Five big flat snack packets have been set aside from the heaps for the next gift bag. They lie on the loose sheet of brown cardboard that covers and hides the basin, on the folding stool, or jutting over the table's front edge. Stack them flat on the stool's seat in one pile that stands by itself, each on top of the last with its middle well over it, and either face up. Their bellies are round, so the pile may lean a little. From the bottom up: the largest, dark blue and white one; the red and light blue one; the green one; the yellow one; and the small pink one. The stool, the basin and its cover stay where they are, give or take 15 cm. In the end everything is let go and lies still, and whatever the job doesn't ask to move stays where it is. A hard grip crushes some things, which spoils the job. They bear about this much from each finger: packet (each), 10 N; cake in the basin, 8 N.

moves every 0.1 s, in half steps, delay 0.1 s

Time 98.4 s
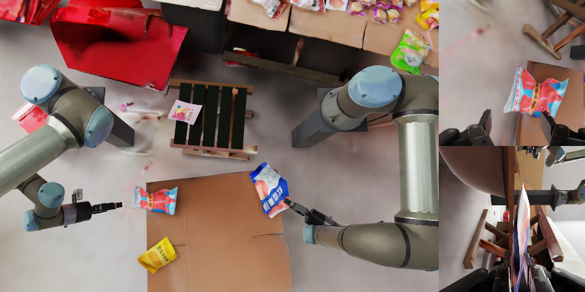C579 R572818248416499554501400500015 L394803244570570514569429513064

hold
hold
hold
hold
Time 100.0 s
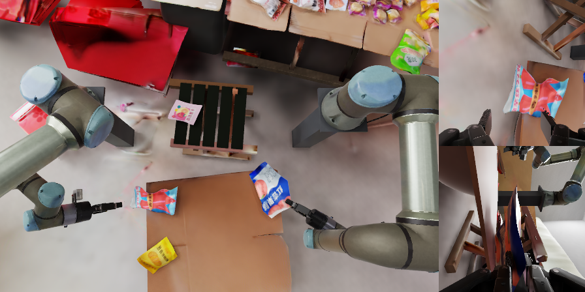C579 R572808248416492553507400496015 L394803244570570514569429513064

R496480504
R498490502
hold
hold
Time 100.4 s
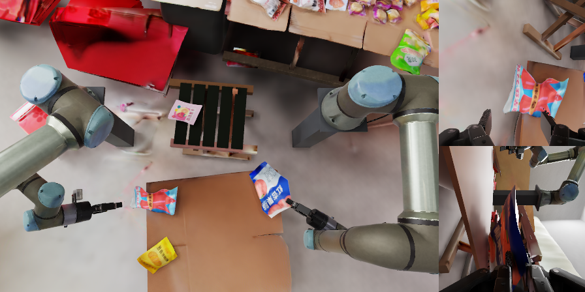C579 R572805249416491553508400495015 L394803244570570514569429513064

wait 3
R500498502
R502488500
R502476500
R504468498
R504468498
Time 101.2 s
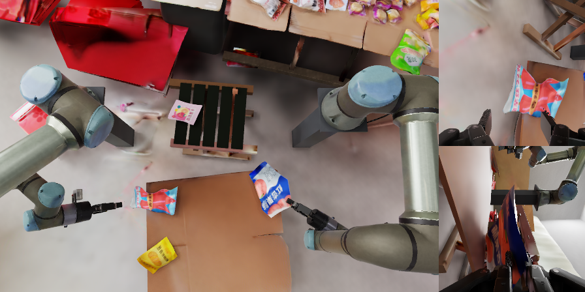C579 R572802249416491554508400495015 L394803244570570514569429513064

R506468495
R504480498
R502492500
hold
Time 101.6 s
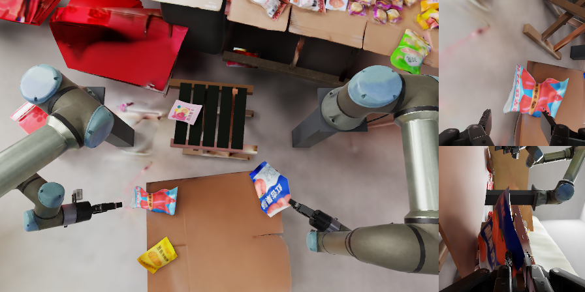C579 R572798248416491554508400495015 L394803244570570514569429513064

hold
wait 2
R504512498500498498500
R508524495498500498500
R510532495498500496500
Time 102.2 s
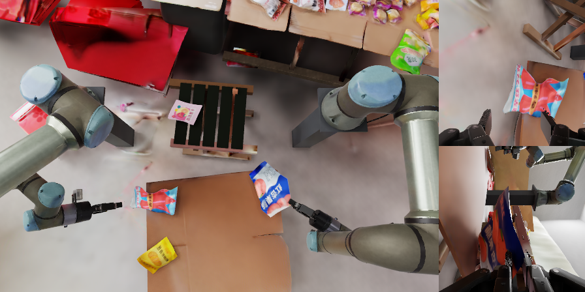C579 R573799248416492553507400495015 L394803244570570514569429513064

R508524497
R506524497500500496500
R506528497498500496500
R506532497
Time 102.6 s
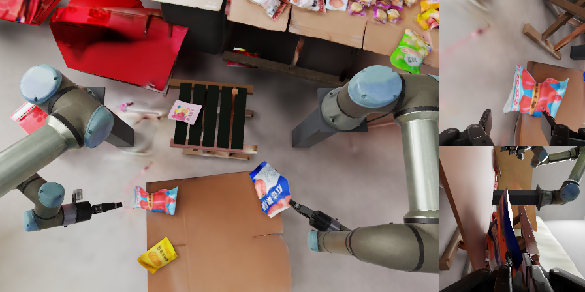C579 R574804247416494554505400497015 L394803244570570514569429513064

R506528497498500496500
R504520498
R504518500
R504518502498500498500
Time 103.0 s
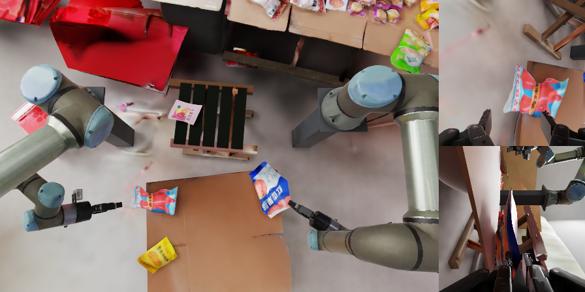C579 R575808247416496554503400498015 L394803244570570514569429513064

R504520500
R502518500
R502518500
R502516500500500498500
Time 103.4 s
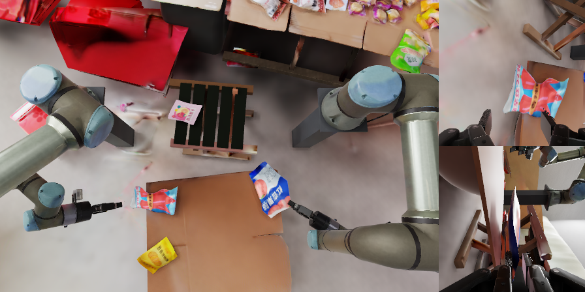C579 R575811246416497554502400499015 L394803244570570514569429513064

R502512500
R502510502
R502510502
R502512500500500498500
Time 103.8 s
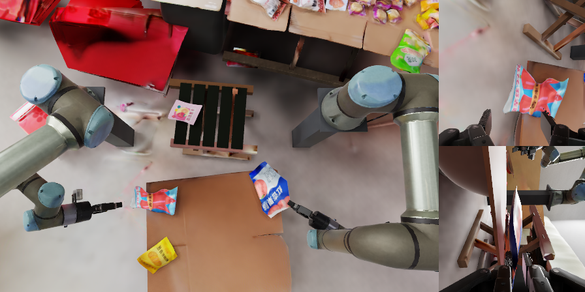C579 R575813246416498554501400499015 L394803244570570514569429513064

R500512500
R500510502
R500508502
R500508500498500498500
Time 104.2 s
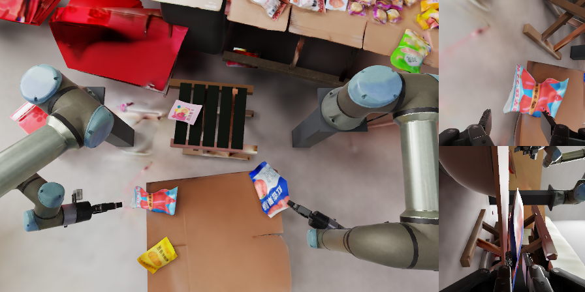C579 R575815246416499554501400499015 L394803244570570514569429513064

R500508500
R500506502
R500504498
R500506498
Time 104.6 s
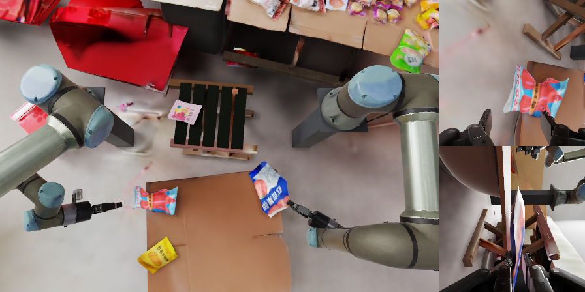C579 R575816246416500554500400500015 L394803244570570514569429513064

R500508500
R500508502
R500506502
R500504500
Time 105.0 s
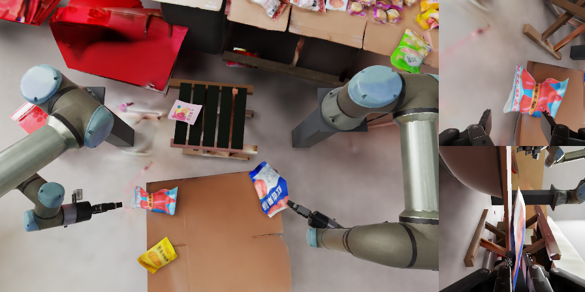C579 R575817246416500554500400500015 L394803244570570514569429513064

R500504500500500500521
R500504500500500500521
R500502500500500500520
R500498500500500500506
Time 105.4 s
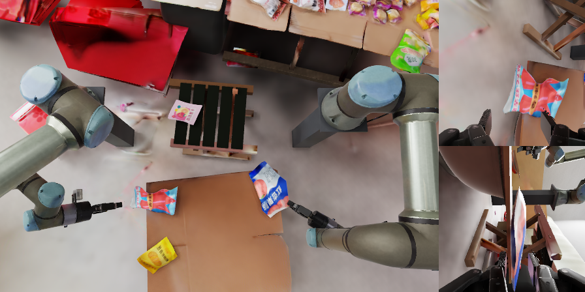C579 R575817246416500554500400500036 L394803244570570514569429513064

hold
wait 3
R490502503500506500494
R479504506500510502494
R477504508500512502494
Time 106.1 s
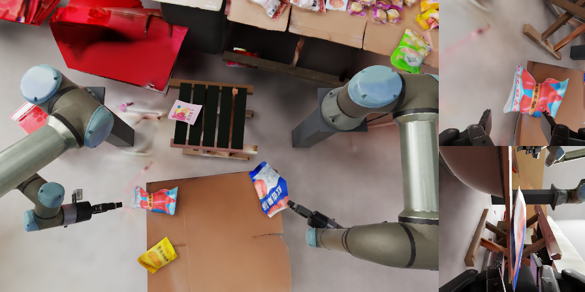C579 R574817247417500556500400500030 L394803244570570514569429513064

R485504508502506500500
R495502507
R496502504500500500482
R498502504500500500482
